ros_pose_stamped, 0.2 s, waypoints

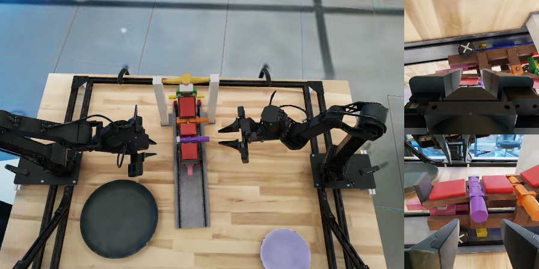R 92 -82 112, -3 97 -26, 100 2 -1, 37. L 45 146 112, 16 -71 -69, 99 8 15, 31. Camera -307 -1 1037, 40 -1 -92, 1 -100 2
right_pose: {position: {x: 0.0915, y: -0.0816, z: 0.1119}, orientation: {x: -0.556, y: -0.565, z: -0.423, w: 0.439}}
right_gripper: {position: 0.0370}
left_pose: {position: {x: 0.0453, y: 0.1462, z: 0.1120}, orientation: {x: 0.646, y: 0.654, z: -0.212, w: 0.332}}
left_gripper: {position: 0.0309}

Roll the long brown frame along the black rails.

right_pose: {position: {x: 0.0879, y: -0.0903, z: 0.1141}, orientation: {x: -0.552, y: -0.569, z: -0.420, w: 0.442}}
right_gripper: {position: 0.0384}
left_gripper: {position: 0.0310}
